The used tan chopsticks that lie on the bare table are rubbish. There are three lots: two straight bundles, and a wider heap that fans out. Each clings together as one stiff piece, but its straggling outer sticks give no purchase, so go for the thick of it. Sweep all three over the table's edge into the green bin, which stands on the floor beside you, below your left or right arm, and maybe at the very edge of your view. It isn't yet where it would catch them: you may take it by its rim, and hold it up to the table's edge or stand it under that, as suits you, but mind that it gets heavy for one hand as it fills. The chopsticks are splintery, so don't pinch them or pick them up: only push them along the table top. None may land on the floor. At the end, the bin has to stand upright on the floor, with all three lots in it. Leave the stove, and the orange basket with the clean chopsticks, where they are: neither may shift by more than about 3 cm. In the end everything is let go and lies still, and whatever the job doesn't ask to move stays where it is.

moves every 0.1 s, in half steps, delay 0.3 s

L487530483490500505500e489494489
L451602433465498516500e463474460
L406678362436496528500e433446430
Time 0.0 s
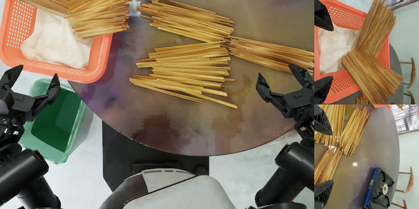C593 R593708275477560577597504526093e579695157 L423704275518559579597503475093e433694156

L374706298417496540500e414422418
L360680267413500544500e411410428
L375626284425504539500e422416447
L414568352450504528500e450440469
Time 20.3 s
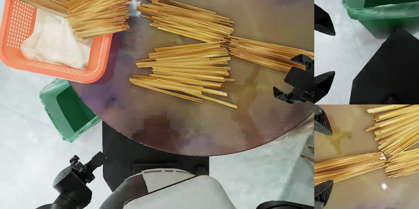C593 R608728270483593532540478589093e639641173 L425821171490599497563504422076e417680142

R454534503483468493500e483444607
R450532503488470495500e473454604
R446534498488474497500e467464597
R446534496488476497500e462476591
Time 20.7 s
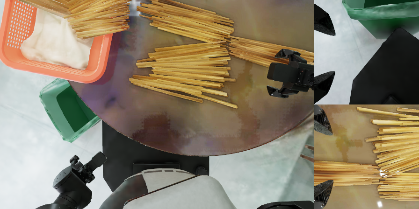C593 R601734272483597516516486598093e640626195 L425821171490599497563504422076e417680142

R444532496488478499500e460486583
R446528498490482499500e461490571
R452524497494486500500e464494559
R456520495494488502500e469496544
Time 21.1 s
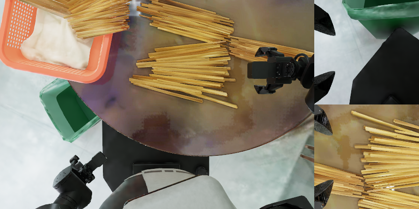C593 R589740272483598505498494600093e634619214 L425821171490599497563504422076e417680142

R472516494496490500500e476500532
R484510497498494498500e487502519
R494504498e495500508
hold
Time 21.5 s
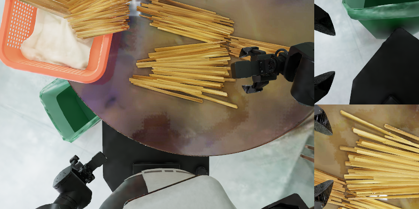C593 R580744271482598499488499599093e627617225 L425821171490599497563504422076e417680142

hold
hold
hold
R500520504500500500492
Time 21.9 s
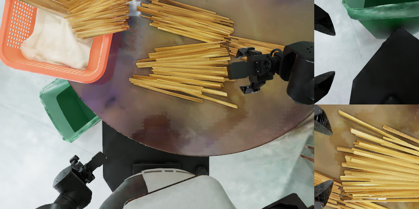C593 R578745271483598498486500599093e626618227 L425821171490599497563504422076e417680142

R501540510500500500492
R500550506498502500489
R500548504498502500492
R494542500500500500495
R490536499
R468520498498500504500
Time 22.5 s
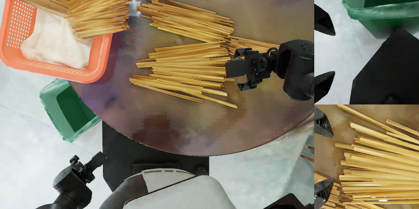C593 R578752273483598498487500599084e623621230 L425821171490599497563504422076e417680142

R450508501
R438500506500498506500
R436500504500496506500
R434500505498494504500
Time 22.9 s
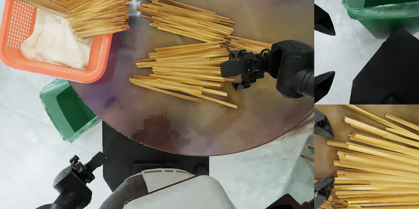C593 R575758273482598498487500599081e620625234 L425821171490599497563504422076e417680142

R430500505498492504500
R424498505498490506500
R428500501498492506500
R426500499498494506500
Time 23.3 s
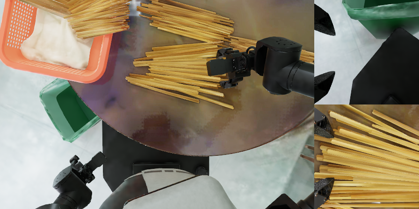C593 R563758274479598497484500599081e615627238 L425821171490599497563504422076e417680142

R425500495498494506500
R427500493500494506500
R427500489500496506500
R427500483498498506500
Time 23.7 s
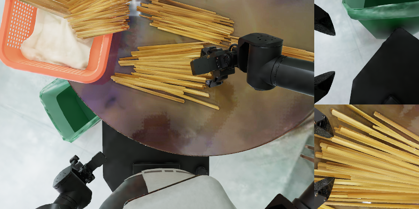C593 R549758275476597495479500598081e608629243 L425821171490599497563504422076e417680142

R427498481496498506500
R453498485
R459500489
R461502489500500502500
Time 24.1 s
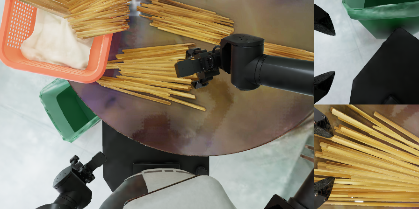C593 R535758273473596494478500597081e602631247 L425821171490599497563504422076e417680142

R453498485500498506500
R469498488
R475500488498500502500
R475500488
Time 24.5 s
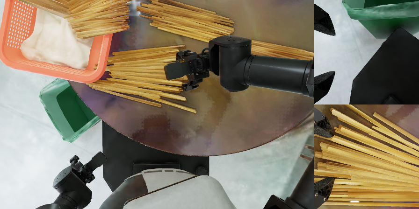C593 R527758271471596494477499597081e598633249 L425821171490599497563504422076e417680142

R475498490498500504500
R481498491
R483498493
R483498493
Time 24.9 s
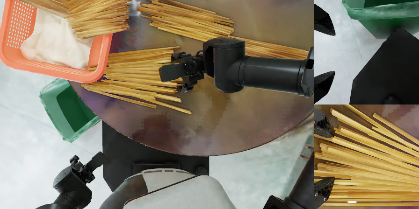C593 R523758270470595493477500597081e596633249 L425821171490599497563504422076e417680142

R481498491
R477498492
R479496493498500504500
R483496493
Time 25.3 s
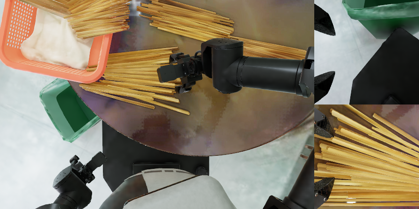C593 R522758269470595493478500598081e595634250 L425821171490599497563504422076e417680142

R488498497
R490496497
R490496497
R490496497
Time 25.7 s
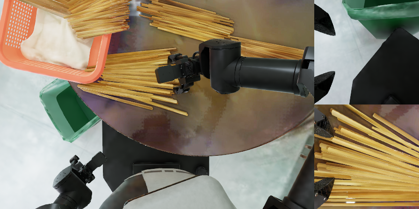C593 R520758269469595493478500598081e595634250 L425821171490599497563504422076e417680142

R490496497
R490496497
R492496499
R494498498
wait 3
R508480505504492502500
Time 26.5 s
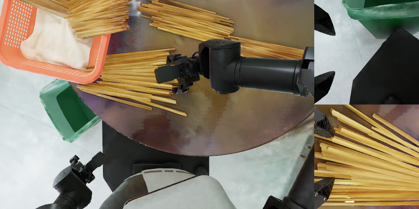C593 R519758268468595493478500598081e595634250 L425821171490599497563504422076e417680142

R521460511506484502500
R525452520510478499500
R528458528516474495500
R510476527520470493500
R496490528522470493500
R486500523521470491500
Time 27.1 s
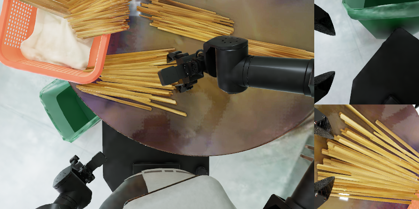C593 R520750271467594494465494594081e597629249 L425821171490599497563504422076e417680142

R484502525523470488500
R482504525523470488500
R484504527523470488500
R484504529523470486495
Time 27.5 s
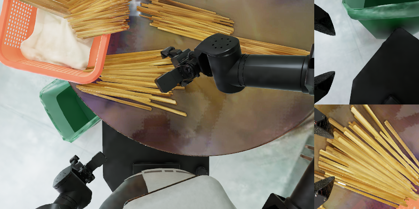C593 R517747276471596502445482582081e592624251 L425821171490599497563504422076e417680142

R484502531523470486495
R484502533521470485495
R486502533521470485500e464504506
R482500533521470485500e468510504
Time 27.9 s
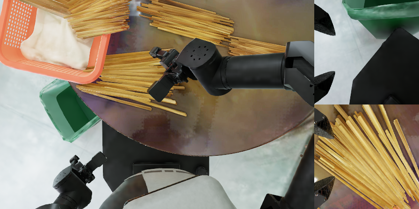C593 R511747280476597511427475564079e583622254 L425821171490599497563504422076e417680142

R480504529521472485500
R476502530521472485500
R484502531521472481500e464510502
R484500535521472481500e472516502
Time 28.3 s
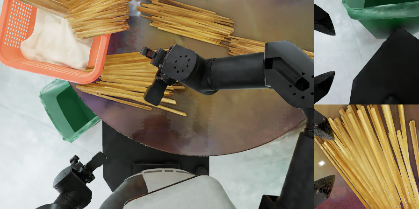C593 R506747285482596520412475541076e575622255 L425821171490599497563504422076e417680142

R478502530517472483500
R476500528517470481500
R482500535519472479500e472520498
R483502537519472479495e494546498
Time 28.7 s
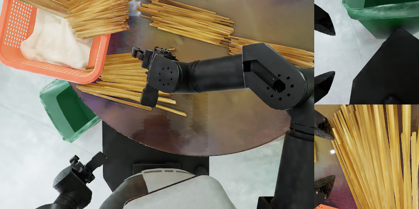C593 R500747289488595529403482518076e566624256 L425821171490599497563504422076e417680142

R478508532517474483495
R485524521511486489495
R493540513506494494500e501566492
R502550498e507564491
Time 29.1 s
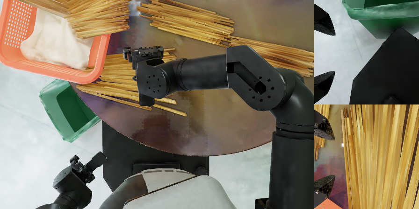C593 R494747295493592539400495494074e561628256 L425821171490599497563504422076e417680142

R508550493498502498500
R512530471492502499500
R513510455488502497500e528524496
R518502441482506497500e540526495
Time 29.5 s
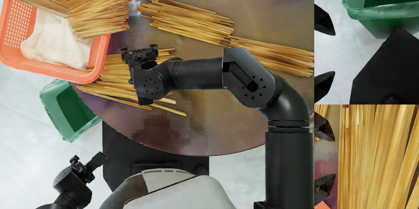C593 R492755295494591541401499487070e561639254 L425821171490599497563504422076e417680142

R516502439480512501500
R519504433478514500500
R523506428478516498500
R523504432478518498500e535530490
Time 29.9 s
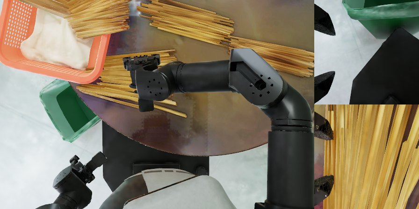C593 R494757286496595532400499490070e565644253 L425821171490599497563504422076e417680142

R522504436478516500500e537534487
R516506437478516502500
R516504439480516499500
R518486465486518499500
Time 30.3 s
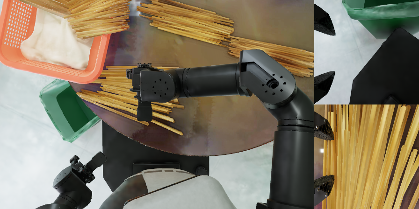C593 R498757272500599517400499501070e570646253 L425821171490599497563504422076e417680142

R521470489490522501500
R525458510496528502500e544498493
R528452522500532502500e546496493
R528470504500534506500
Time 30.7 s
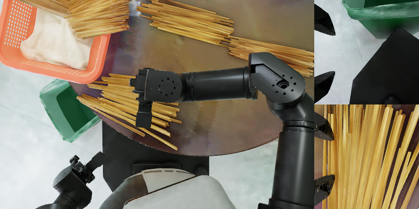C593 R500755262500600504401499513070e576649251 L425821171490599497563504422076e417680142

R531488488501536510500
R534502474497538510500
R532504472497538512500
R532504470495536512500
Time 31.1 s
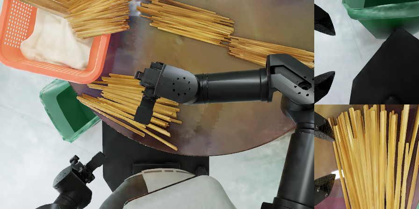C593 R505747264496600504407495535070e585649249 L425821171490599497563504422076e417680142

R534504470495536510500
R532504472495538510500
R532504470493538513500
R534506470491538511505
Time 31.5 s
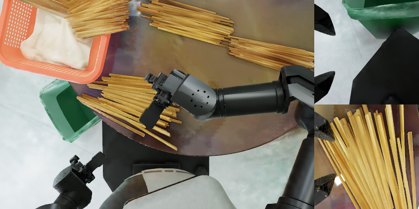C593 R510747259488599503420489559070e596654243 L425821171490599497563504422076e417680142

R534506472491538511505
R532504470491536511505
R534504470491538511500
R532504470489538511500
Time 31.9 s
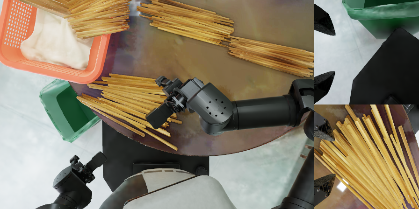C593 R516747254480598503440485578072e605659235 L425821171490599497563504422076e417680142

R534506470489536511500
R534504472489536511500
R534506472487536511500
R523504482490522505500
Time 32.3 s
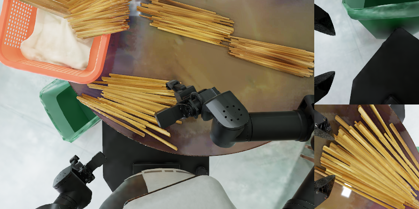C593 R521747248472596503463487592075e613664224 L425821171490599497563504422076e417680142

R523506484492518503500e518500473
R521504485492520505500
R527506484492522505500
R519504489494516502500
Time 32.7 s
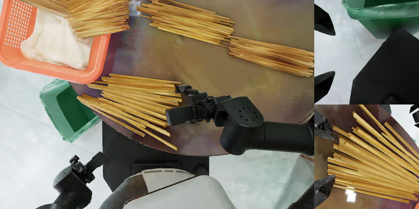C593 R525747244466594502483491598075e619666214 L425821171490599497563504422076e417680142

R517506487494512500500
R515504489494510502500
R517506489494510502500
R516506493494512500500
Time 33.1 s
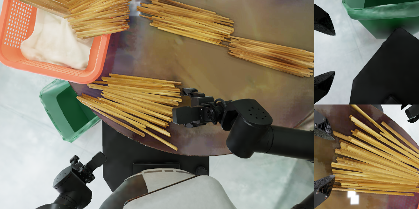C593 R528747241462593503495495600075e622667208 L425821171490599497563504422076e417680142

R513504491494512500500
R513504491496508500500
R512506493
R508506495
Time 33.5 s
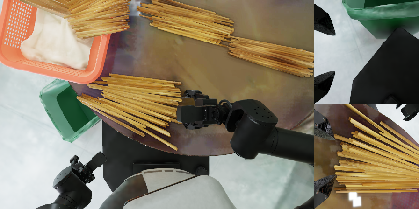C593 R530747240460592502502498600075e624667204 L425821171490599497563504422076e417680142

R506504498
R506504498
R506504498
R506504498
